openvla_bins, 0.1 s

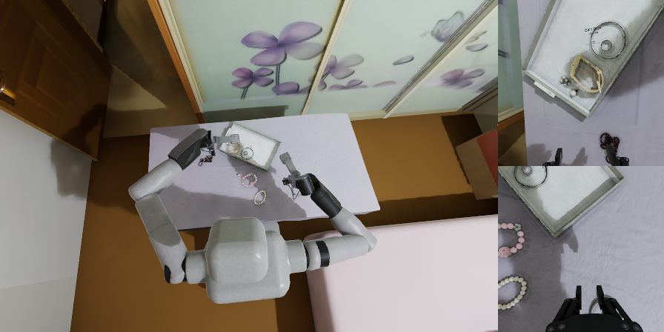R 202 63 1243, -12 -4 99, 92 -39 9, 22. L -196 -108 1287, -1 3 100, 13 99 -3, 69. Camera 1285, -1 -32 -95

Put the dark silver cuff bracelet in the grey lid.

130 136 130 116 130 123 81 122 132 125 126 126 115 254
